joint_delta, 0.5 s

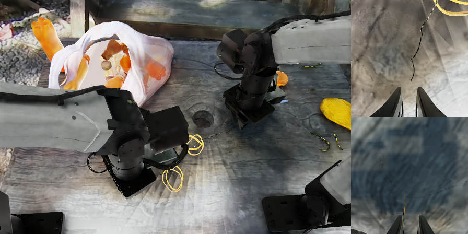R joints 27 94 53 -54 0 88, 217 -197 32, -7 -4 -100, -86 -50 8, 15. L joints -70 95 55 -55 0 -10, 85 74 37, -3 7 -100, -87 -50 -1, 15. Camera -76 8 566, 51 -7 -86, -8 -100 4

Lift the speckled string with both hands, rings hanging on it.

R447445643349498447501 L491388578347499489501
